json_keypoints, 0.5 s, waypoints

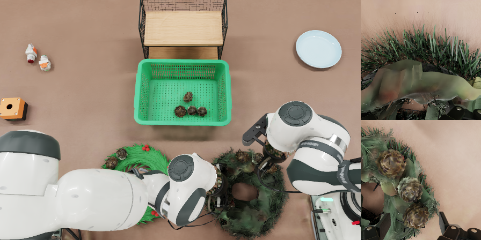R 118 -273 102, -11 -10 -99, 67 -74 0, 77. L 47 -144 37, -2 -44 -90, 100 -4 0, 89. Camera -83 5 1051, 36 1 -93, -1 -100 -2
{"right": {"points": [131.5, -261.2, 221.0, 85.7, -237.7, 102.3, 150.6, -309.3, 102.5]}, "left": {"points": [49.4, -90.4, 144.4, 101.8, -145.9, 37.0, -7.1, -141.4, 36.8]}}

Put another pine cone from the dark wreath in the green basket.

{"right": {"points": [128.4, -263.6, 217.8, 81.7, -243.1, 98.9, 149.4, -311.7, 99.6]}, "left": {"points": [51.4, -84.1, 130.1, 103.6, -136.1, 20.9, -5.0, -131.5, 20.9]}}
